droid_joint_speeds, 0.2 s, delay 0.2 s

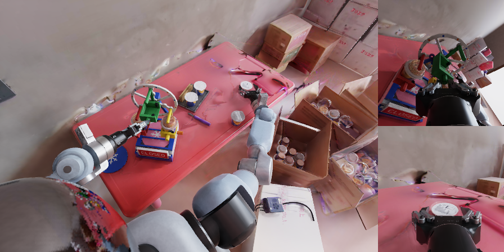R joints -45 47 73 33 15 5 -29, 471 -895 20, 85 -49 -21, -50 -87 0, 87. L joints -6 -63 41 -115 -127 14 -39, 422 -228 253, 31 -86 -41, -49 -51 71, 16. Camera -22 -100 883, 44 -33 -83, -59 -81 0

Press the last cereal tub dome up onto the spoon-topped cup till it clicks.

[0.01, 0.00, 0.00, -0.01, 0.01, 0.02, -0.01, 0.62, 0.00, 0.00, 0.00, 0.00, 0.00, 0.00, 0.00, 1.00]
